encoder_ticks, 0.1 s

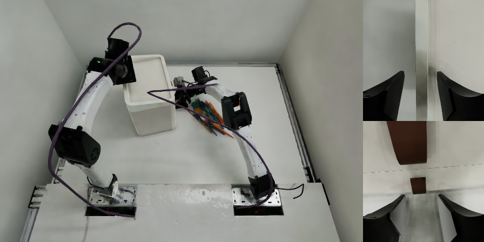R joints 23 155 127 -34 -66 -58, 470 51 24, -19 91 -36, 98 19 -3, 46. L joints -13 96 102 -55 -20 -20, 415 256 269, 66 18 -73, 25 -97 -2, 49. Camera -175 12 950, 50 0 -87, 1 -100 0
2314,3806,3496,1663,1293,1384,46,1895,3141,3204,1417,1824,1823,49

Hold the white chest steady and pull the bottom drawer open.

2324,3780,3479,1680,1285,1408,46,1893,3127,3151,1464,1824,1821,48
